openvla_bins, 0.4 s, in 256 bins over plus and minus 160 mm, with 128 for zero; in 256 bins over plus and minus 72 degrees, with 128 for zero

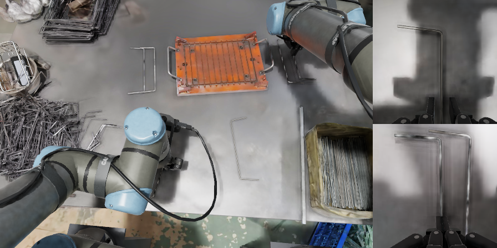R 388 -261 903, 2 40 92, -100 6 -1, 2. L -72 123 754, 4 38 92, 96 24 -14, 22. Camera 750, -3 -41 -91

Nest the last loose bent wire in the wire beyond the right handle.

122 130 130 128 128 128 1 128 129 131 128 128 128 47
